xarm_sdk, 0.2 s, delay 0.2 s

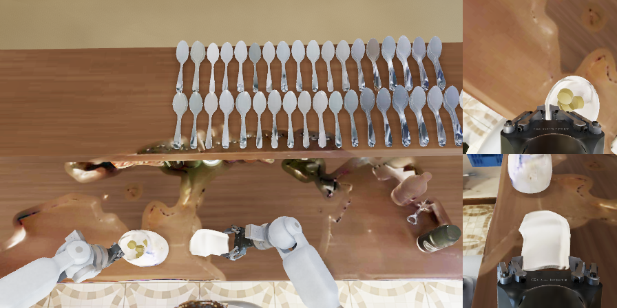R 326 -16 17, 8 68 -73, 99 -13 -1, 75. L 295 321 73, 22 -15 -96, 57 -78 25, 8. Camera 40 -43 1380, 43 -2 -91, -5 -100 0
right.set_servo_cartesian([326.3, -16.3, 16.6, -179.4, -42.9, 82.3])
right.set_gripper_position(623)
left.set_servo_cartesian([295.2, 320.6, 73.0, 165.3, -4.7, 37.1])
left.set_gripper_position(67)

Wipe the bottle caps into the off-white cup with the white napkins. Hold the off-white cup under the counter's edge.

right.set_servo_cartesian([327.7, -17.0, 11.2, -179.4, -42.8, 82.4])
right.set_gripper_position(285)
left.set_servo_cartesian([301.4, 322.5, 61.6, 165.4, -4.8, 37.3])
left.set_gripper_position(0)
